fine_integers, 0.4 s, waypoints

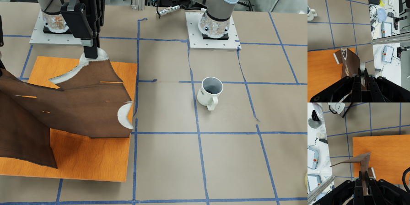R 588 -275 429, 20 -2 -98, -98 6 -20, 11. L 596 -76 499, 42 1 -91, 90 -13 42, 11. Camera 869 5 799, -49 7 -87, 2 100 7
58828,-27483,42890,-20482,21870,-2243,1137,59571,-7643,49851,21177,18635,4807,1141

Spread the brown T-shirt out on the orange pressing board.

55734,-28556,41632,-20434,21908,-2234,36,56306,-8749,48468,21145,18390,4975,17
